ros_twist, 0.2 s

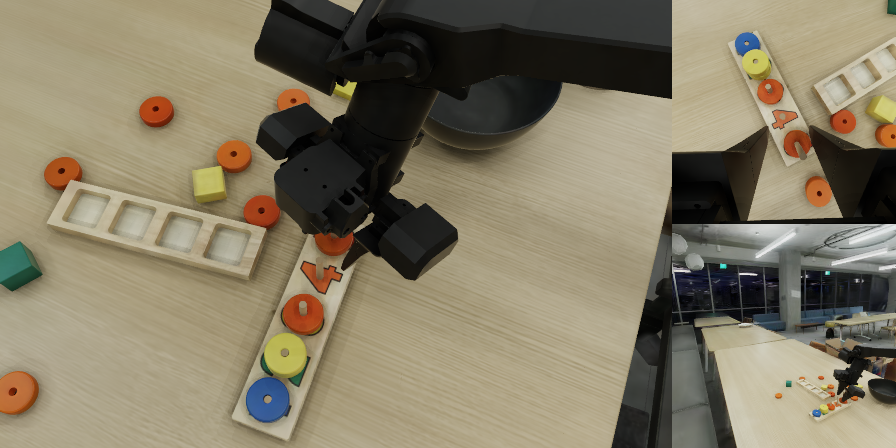R 485 -100 52, 27 32 -91, 76 -65 0, 48. Camera 456 129 549, 4 -44 -89, -100 -9 -1

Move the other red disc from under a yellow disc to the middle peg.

twist: {linear: {x: -0.005, y: -0.016, z: -0.001}, angular: {x: 0.01, y: 0.01, z: -0.06}}
gripper: {position: 0.048}
